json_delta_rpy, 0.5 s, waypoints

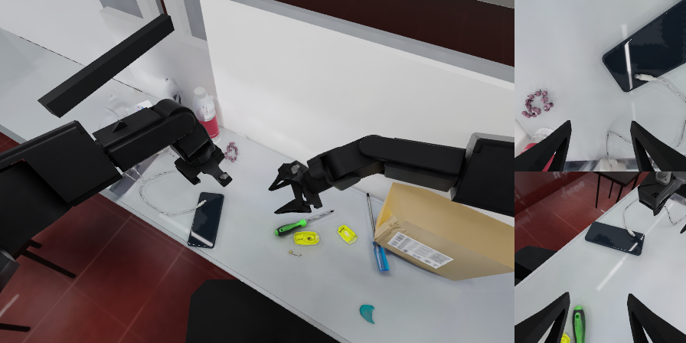R 427 -25 151, -15 76 -64, 98 19 -1, 58. L 531 161 102, 9 -2 -100, -73 68 -8, 61. Base. Camera 217 26 655, 49 -1 -87, -1 -100 1

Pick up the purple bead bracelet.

{"right": {"position": {"x": 3.4, "y": 0.8, "z": 2.1}, "rotation": {"roll": 0.2, "pitch": 0.0, "yaw": -0.4}}, "left": {"position": {"x": 67.3, "y": -37.6, "z": -11.4}, "rotation": {"roll": 8.7, "pitch": -7.0, "yaw": -36.3}, "grip": 0.66}}
